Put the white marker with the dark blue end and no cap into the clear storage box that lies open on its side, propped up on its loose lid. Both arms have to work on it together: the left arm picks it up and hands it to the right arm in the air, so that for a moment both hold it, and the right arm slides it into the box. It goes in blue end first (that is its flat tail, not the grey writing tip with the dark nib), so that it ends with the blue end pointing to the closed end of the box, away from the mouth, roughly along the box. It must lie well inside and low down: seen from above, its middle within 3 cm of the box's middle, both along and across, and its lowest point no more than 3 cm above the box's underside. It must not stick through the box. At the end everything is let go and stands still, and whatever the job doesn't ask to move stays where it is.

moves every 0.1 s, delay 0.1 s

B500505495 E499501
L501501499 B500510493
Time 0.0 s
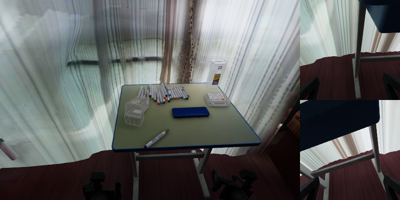C537 R573656327499535594595531490090e550646170 L453657326499536593600500501089e460647166 E500538

L501502499 B500515492
B500518490
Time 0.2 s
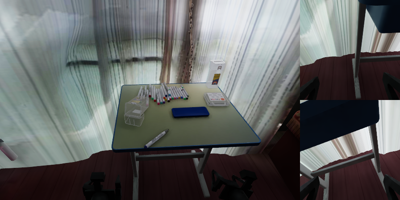C537 R573656327499535594595531489090e549646170 L453657326499536593600500501089e459647167 E500538

B500520490
B500520490
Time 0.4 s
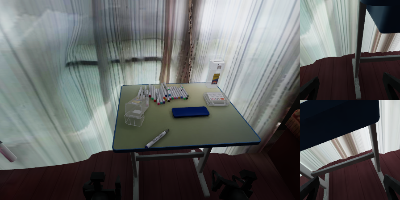C537 R573656327499535594595531489090e549646170 L452657326499536593600500501089e459647167 E500538

B500520490
B500520490
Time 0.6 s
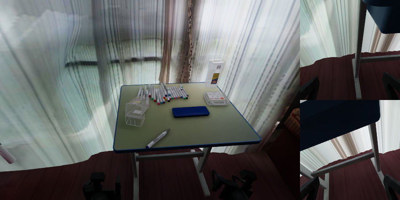C538 R574658327500535594595531489090e549648170 L454658327500536593600500500089e460648167 E500538

B500520490
B500520490
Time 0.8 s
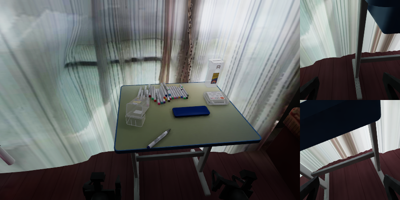C538 R575662327499535594595531490090e552652170 L454663325499536593600500501089e462653166 E500538

B501520490
B501520490
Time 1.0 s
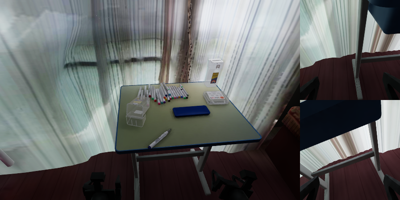C537 R576659326499535594595531490090e553649169 L456660324499536593600500501089e464650165 E500538

B501520490
B501520490
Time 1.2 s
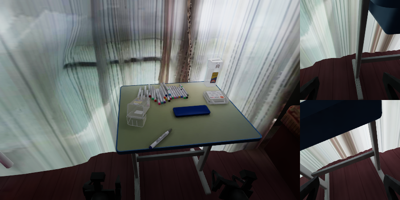C537 R577657328499535594595531490090e553647171 L457657327499536593600500501089e464647168 E500538

B501520490
B501520490
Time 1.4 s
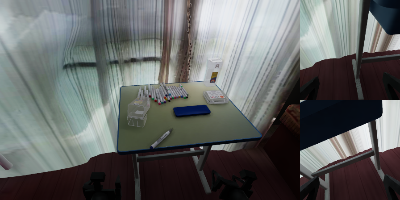C537 R572658328499535594595531490090e548648171 L451658326499536593600500501089e459648167 E500538

B501520490
B501520490
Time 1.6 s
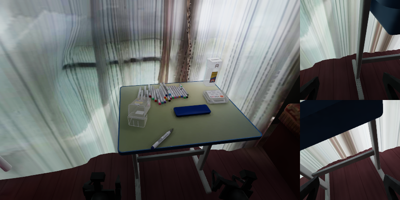C537 R572658328499535594595531489090e548648171 L451658326499536593600500501089e458648167 E500538

B501520490
B501520490
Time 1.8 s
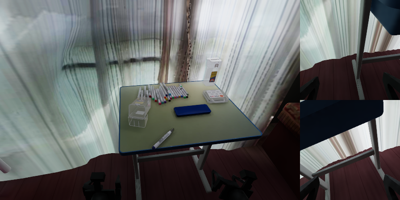C537 R574656328499535594595531490090e550646171 L453657326499536593600500501089e460647167 E500538

B501520491
B501520491
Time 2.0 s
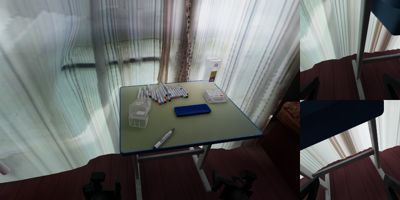C537 R573656326498535594595531490090e551646169 L453656324498536593600500502089e461646165 E500538

B501520490
B501520490
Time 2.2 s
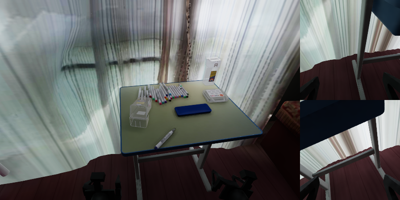C538 R574651327499535594595531490090e550641170 L454652325499536593600500501089e461642166 E500538

B501520490
B501520490
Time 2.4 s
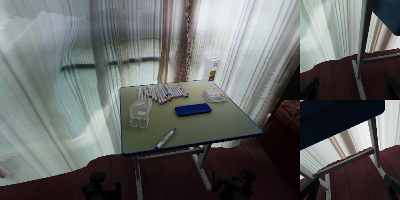C537 R576658322500535594595531489090e552648166 L456658322499536593600500500089e462648162 E500538

B501520490
B500520490
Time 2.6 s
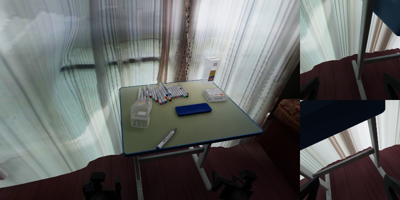C538 R575660327500535594595531489090e550650170 L455661326499536593600500500089e461651167 E500538

B500521490
B500521491
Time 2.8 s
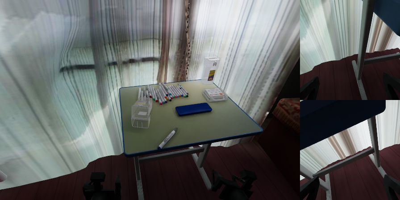C537 R572655327499535594595531490090e549645170 L452656326499536593600500501089e460646166 E500538

B501521490
B501520490
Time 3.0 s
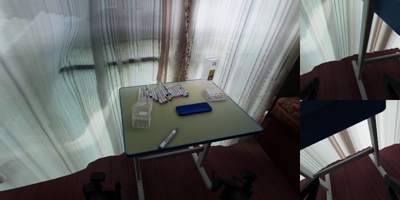C536 R572649333498535594595531490090e550639176 L452649331498536593600500502089e460639172 E500538

B501520490
B501520490
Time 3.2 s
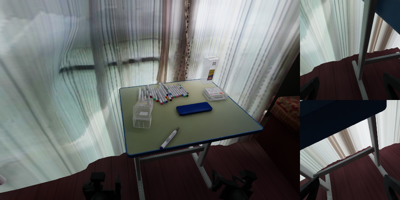C537 R574657325499535594595531490090e551647168 L454657324499536593600500501089e461647165 E500538

B501520490
B501520490
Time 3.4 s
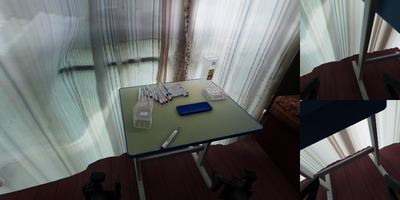C537 R573657326500535594594531488090e547647169 L452658326500536593600500500089e458647167 E500538

B501520490
B501520490
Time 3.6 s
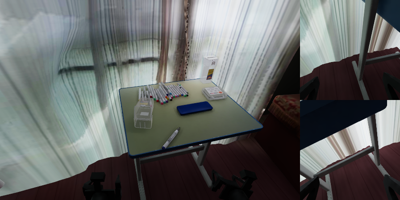C537 R575657327499535594595531490090e551647170 L455657326499536593600500501089e462647166 E500538

B501520490
B501520490
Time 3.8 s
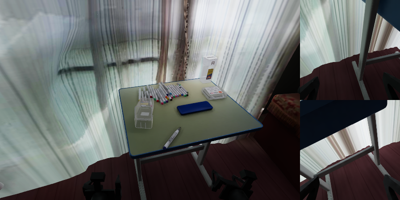C537 R575657327499535594595531490090e551647170 L454657326499536593600500501089e462647166 E500538

B501520491
B501520491
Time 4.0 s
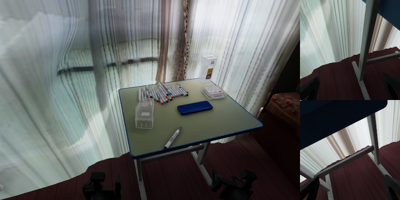C537 R573654327500535594594531489090e548644171 L453654327500536593600500500089e458644168 E500538

B501520490
B500520490
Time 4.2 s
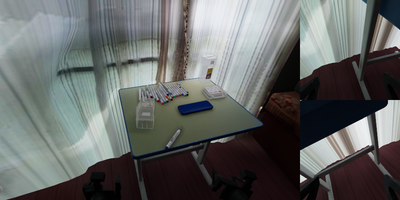C537 R577659331499535594595531490090e554649174 L456659329499536593600500501089e464649170 E500538

B500521490
B500521490
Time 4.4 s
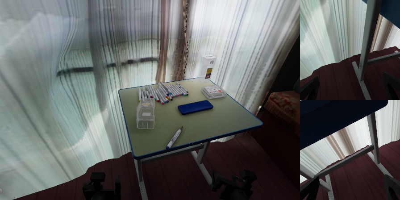C537 R574655325500535594595531489090e549645169 L453656325500536593600500500089e459646166 E500538

B501521490
B501520490
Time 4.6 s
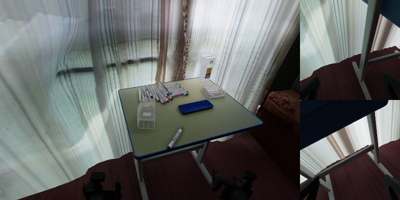C537 R572656329499535594595531490090e548646172 L452657328499536593600500501089e459647168 E500538

B501520490
B501520490
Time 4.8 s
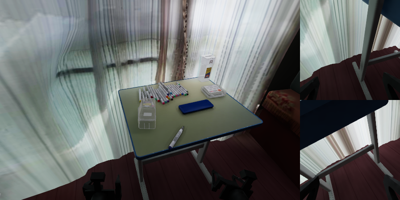C537 R572656329499535594595531490090e548646172 L452657328499536593600500501089e459647168 E500538

B501520490
B501520490
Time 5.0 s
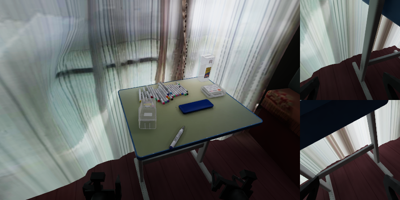C538 R573659327499535594595531489090e549649170 L452659326499536593600500501089e459649167 E500538

B501520490
B500520490
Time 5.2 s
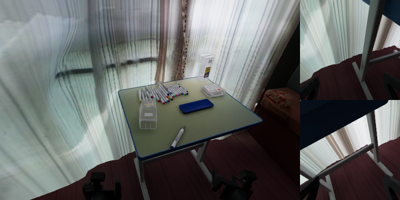C537 R573654329498535594595531490090e550644172 L453655327498536593600500502089e461644168 E500538

B500520491
B500520490
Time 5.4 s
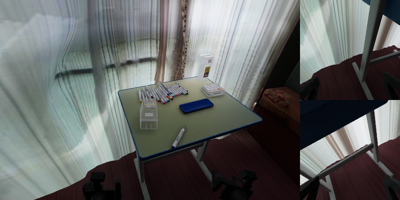C537 R570652326499535594595531490090e546642169 L450652325499536593600500501089e457642165 E500538

B501520490
B501516493
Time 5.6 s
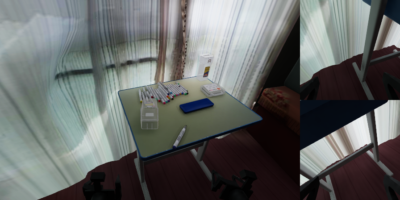C537 R575657330497535594595531491090e554647173 L454657327497536593600500503089e464647168 E500538

B501511496
B500506499
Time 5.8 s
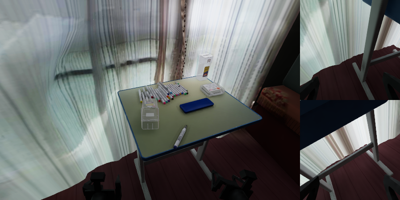C537 R573656327499535594595531490090e549646170 L452657326499536593600500501089e460646166 E500538

hold
hold
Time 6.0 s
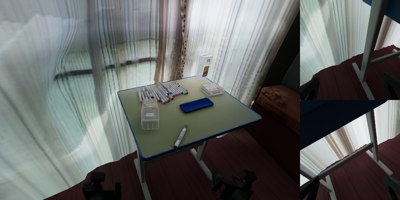C536 R574656328499535594595531489090e549646172 L453656328499536593600500500089e459646168 E500538

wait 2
R500494500501499500500 L503492500501500501500
R500489500501498499500 L505485500502501501500
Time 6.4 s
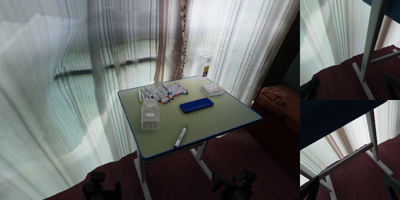C536 R574656328499535594595531489090e549646172 L453656328499536593600500501089e460646168 E500538

R499476500502496498500e536503496 L512469501505502503500
R500467500503494498500e548504496 L516455502508502505500
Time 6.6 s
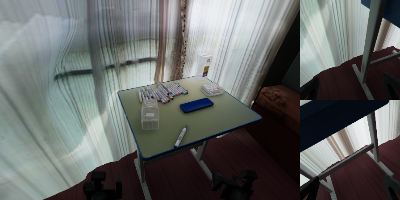C536 R573653329498534594595531490090e551646171 L455652328500534594600501500089e459646168 E500538

R500454500505491496492e553504499 L523443503510504507493e484501504
R501448499505490495492 L525438504511506508493e479503509
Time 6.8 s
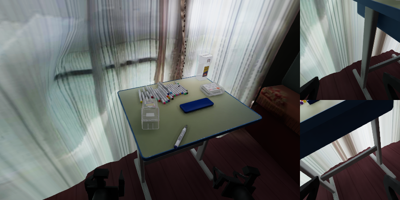C536 R573644329493531595596530498086e561647171 L460641328500528596600506498087e457646169 E500538

R501447500505490495492 L531443509512514511492
R500447501506490496500 L535451513512519513500
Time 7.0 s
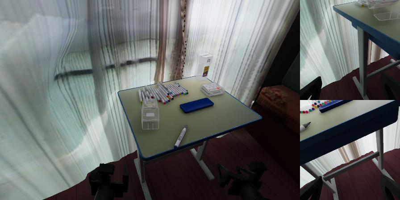C536 R573635328488529595596526504080e569648172 L466629329507520598599513491081e451647171 E500538

R498446503507489496493 L535466515510522514493
R499467502504493497495 L524480512507518511495
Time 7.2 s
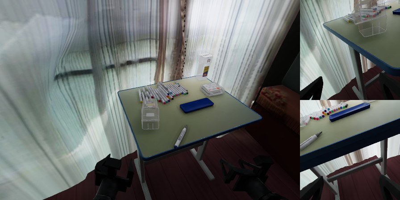C536 R573627328483526595596525510077e572648174 L472624331517516597596520480078e445648176 E500538

R500468503504493496500e534501514 L524484513506518511500
R499480502503495498500e528500509 L520490511504515510500
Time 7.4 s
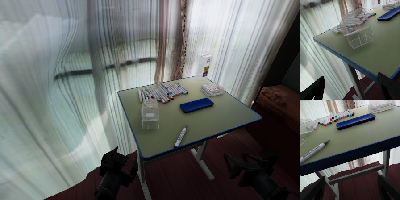C536 R573620329479523595596522516072e578649176 L478619333528513595591528469074e436648182 E500538

R497471506506490495491 L527488512506519512500
R498479506505492496491 L518487512506514510500
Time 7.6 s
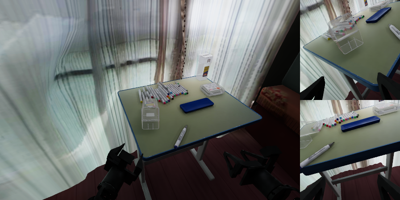C536 R572616329473522594595520522069e585649179 L484617335541512590583537458074e427648190 E500538

R496471509507489495495 L523487513506517510500
R498481505504493497500 L519488511505515509500
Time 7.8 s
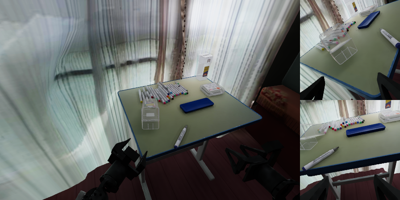C536 R571612330469519593594517528062e590649181 L488615337548512587577542452074e422647195 E500538

R496476509507488496490e543493522 L524490511505517510492
R498483508505492496490e536493516 L519487513506515510492
